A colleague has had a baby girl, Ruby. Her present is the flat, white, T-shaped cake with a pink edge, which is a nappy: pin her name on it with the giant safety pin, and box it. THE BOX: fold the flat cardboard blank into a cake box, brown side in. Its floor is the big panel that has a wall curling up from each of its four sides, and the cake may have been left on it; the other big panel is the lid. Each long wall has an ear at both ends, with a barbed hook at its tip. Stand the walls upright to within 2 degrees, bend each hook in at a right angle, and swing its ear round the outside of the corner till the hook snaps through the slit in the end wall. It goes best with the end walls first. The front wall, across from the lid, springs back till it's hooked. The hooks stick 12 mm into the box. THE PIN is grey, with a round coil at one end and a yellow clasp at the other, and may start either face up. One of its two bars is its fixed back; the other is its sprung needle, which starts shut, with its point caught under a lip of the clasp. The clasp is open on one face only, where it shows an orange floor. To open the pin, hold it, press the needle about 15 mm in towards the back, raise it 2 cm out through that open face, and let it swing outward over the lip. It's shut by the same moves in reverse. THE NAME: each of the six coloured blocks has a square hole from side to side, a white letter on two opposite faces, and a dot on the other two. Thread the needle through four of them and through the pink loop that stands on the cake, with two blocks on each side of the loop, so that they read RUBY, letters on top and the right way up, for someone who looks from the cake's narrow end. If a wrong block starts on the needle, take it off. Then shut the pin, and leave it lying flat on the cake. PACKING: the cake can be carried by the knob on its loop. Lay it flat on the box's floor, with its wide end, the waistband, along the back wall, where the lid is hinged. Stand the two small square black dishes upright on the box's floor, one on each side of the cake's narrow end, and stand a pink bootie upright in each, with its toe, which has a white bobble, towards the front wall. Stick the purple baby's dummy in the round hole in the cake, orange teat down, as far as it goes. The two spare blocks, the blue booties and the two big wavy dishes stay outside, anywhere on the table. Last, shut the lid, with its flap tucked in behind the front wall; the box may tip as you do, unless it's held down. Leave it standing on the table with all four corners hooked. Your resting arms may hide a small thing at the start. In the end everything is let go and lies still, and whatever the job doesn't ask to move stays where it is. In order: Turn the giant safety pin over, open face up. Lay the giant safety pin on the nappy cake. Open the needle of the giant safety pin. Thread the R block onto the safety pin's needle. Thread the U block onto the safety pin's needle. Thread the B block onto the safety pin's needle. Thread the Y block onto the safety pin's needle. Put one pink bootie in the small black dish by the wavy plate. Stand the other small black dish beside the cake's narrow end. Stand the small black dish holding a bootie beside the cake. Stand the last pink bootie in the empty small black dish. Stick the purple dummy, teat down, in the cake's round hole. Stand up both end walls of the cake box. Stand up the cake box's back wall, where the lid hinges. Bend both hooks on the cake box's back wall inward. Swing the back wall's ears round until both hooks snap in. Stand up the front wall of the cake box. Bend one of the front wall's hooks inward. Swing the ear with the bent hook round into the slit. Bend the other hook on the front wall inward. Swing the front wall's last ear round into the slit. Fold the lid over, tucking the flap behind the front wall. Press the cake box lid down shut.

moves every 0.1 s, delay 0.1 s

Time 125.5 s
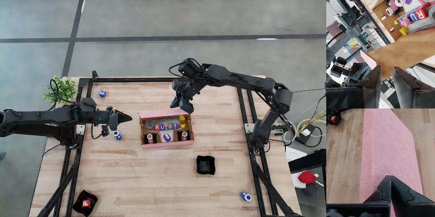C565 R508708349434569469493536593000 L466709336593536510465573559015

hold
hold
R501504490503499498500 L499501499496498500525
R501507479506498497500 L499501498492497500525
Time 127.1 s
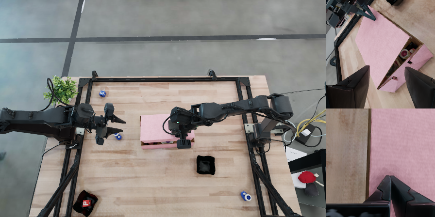C565 R509732324452588496491500600000 L456715328586552504466562429039

R500517497500500496500 L491505492465480504500
R501517498501501496500 L491505493466480504500
R501516499 L493504494472483503500
R501515500 L495503494478486503500
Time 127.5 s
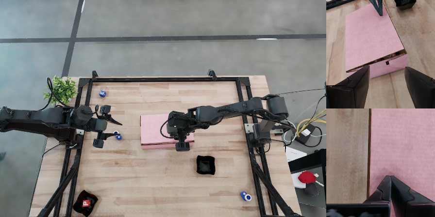C565 R509738323456590496491500600000 L453717325582557502488520403039

R501510500 L497502497486491502500
R501505500 L498501498491494501500
R501502500 L499501500496497501500
R501502500
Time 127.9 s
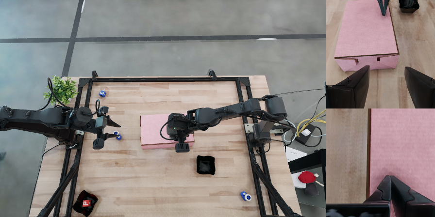C565 R509740323456590497492500600000 L452718324580559500499502400039

R501503500
R501503500
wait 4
R503493501
R505485500
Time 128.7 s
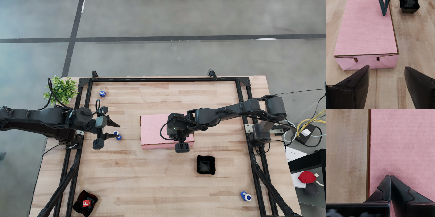C565 R510741323457590497492500600000 L451718324580560501500501400039

R513471501500501506540
R519460502499502512540
R537463502499502516531
R550468501499503518511
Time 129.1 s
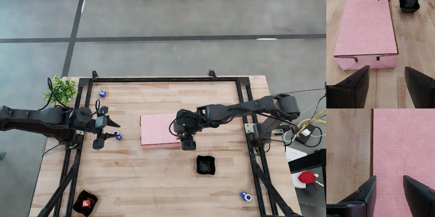C565 R517730324449586497493500600034 L451718324580560501500501400039

R559477501499503520500
R561481501499503520500
R554487500499503517500
R545488500499503514500
